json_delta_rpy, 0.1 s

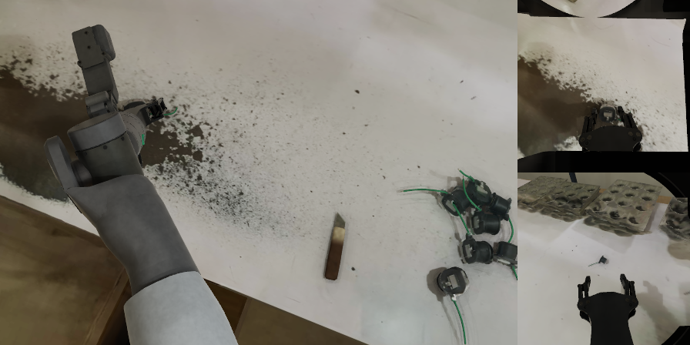R 465 -430 178, 73 33 -60, 39 -92 -3, 72. L 375 798 24, 52 28 -80, 57 -82 9, 51. Camera 113 508 758, 29 11 -95, 30 -95 -1

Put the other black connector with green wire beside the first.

{"left": {"grip": 0.67}}
